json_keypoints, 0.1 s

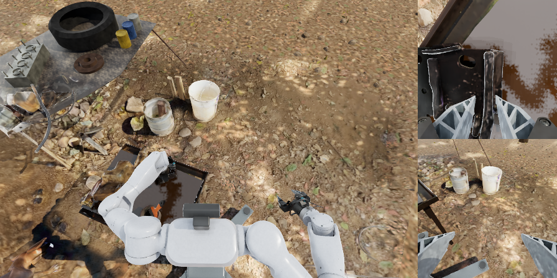R 247 -406 247, 75 28 -60, 36 -93 1, 82. L 419 258 55, 9 3 -100, -94 -34 -9, 24. Camera -89 -24 1336, 52 1 -86, 1 -100 0
{"right": {"points": [157.4, -439.9, 318.3, 229.0, -358.5, 246.0, 265.8, -453.7, 247.2]}, "left": {"points": [409.0, 253.8, 174.8, 398.6, 250.2, 53.2, 440.1, 265.4, 57.3]}}

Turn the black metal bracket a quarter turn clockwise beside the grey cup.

{"left": {"points": [409.8, 253.8, 162.4, 401.0, 251.0, 41.1, 438.2, 264.6, 44.6]}}
